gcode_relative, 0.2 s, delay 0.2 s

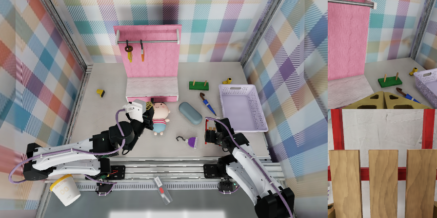R 168 -272 68, 44 2 -90, -10 -99 -7, 65. L 192 55 373, 90 -44 -3, -43 -89 16, 0. Camera -161 1 954, 50 0 -87, -1 -100 -1

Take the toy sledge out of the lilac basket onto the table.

T1 G91 G1 X-5.7 Y-1.5 Z-8.8 A-0.8 B3.1 C0.1 S23.8
